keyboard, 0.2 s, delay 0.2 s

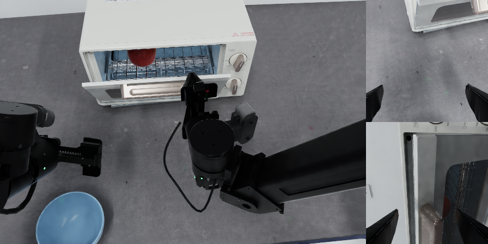R 17 442 386, -16 6 99, 2 100 -6, 64. L -203 457 277, 10 70 71, 99 0 -15, 91. Camera 605, 0 82 58, 100 0 0

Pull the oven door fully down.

R> d13 f3 w7 k7 l1
